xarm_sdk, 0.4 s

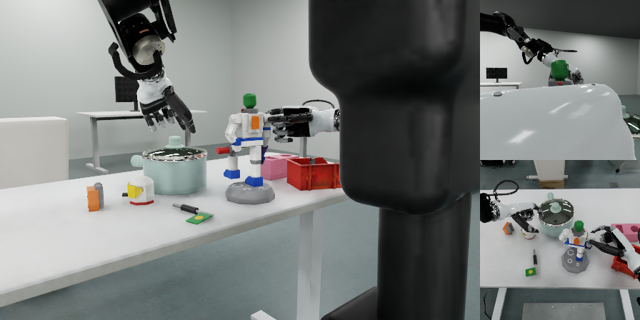R 381 -78 191, 21 92 33, 97 -22 1, 25, tips -67 133 179, -67 174 195, -65 125 142, -84 131 131, -103 137 119. L 446 100 174, -16 -74 -66, 98 -22 1, 54, tips 38 104 195, 40 188 209, 45 124 155, 66 127 146, 87 134 139. Camera -271 556 254, 75 -64 -18, -65 -76 0
right.set_servo_cartesian([380.9, -78.0, 190.8, 1.2, -70.4, -104.0])
right.set_gripper_position(240)
right.move_thumb(-67.0, 133.4, 179.1)
right.move_index(-67.3, 173.9, 195.1)
right.move_middle(-65.3, 125.0, 142.5)
right.move_ring(-83.8, 131.0, 130.5)
right.move_little(-102.5, 137.3, 119.5)
left.set_servo_cartesian([446.4, 99.5, 174.1, 179.4, 49.0, 76.8])
left.set_gripper_position(487)
left.move_thumb(37.5, 103.7, 195.2)
left.move_index(39.7, 187.9, 208.9)
left.move_middle(45.5, 124.3, 154.6)
left.move_ring(66.3, 127.3, 145.7)
left.move_little(86.9, 134.1, 139.3)

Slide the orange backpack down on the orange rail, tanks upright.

right.set_servo_cartesian([380.7, -77.9, 190.8, 1.3, -70.5, -104.1])
right.set_gripper_position(0)
right.move_index(-67.3, 173.7, 195.1)
left.set_servo_cartesian([494.1, 182.9, 126.6, 179.1, 14.8, 75.5])
left.set_gripper_position(580)
left.move_thumb(37.4, 102.3, 195.1)
left.move_index(39.4, 189.2, 208.6)
